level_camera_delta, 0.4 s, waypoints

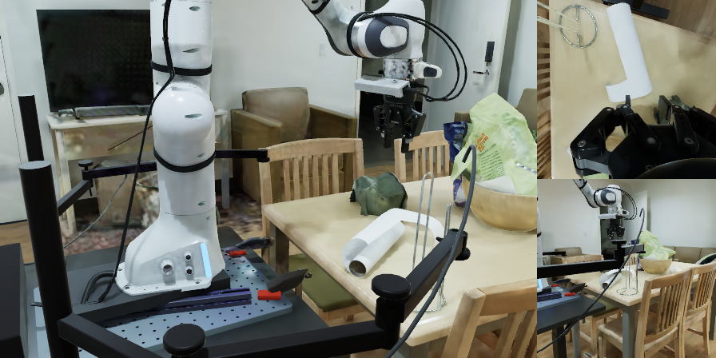R 317 295 1159, 2 100 3, -61 -2 79, 49. Camera 571, 0 31 95, 100 0 0

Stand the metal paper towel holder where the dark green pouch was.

R501457318497503500501
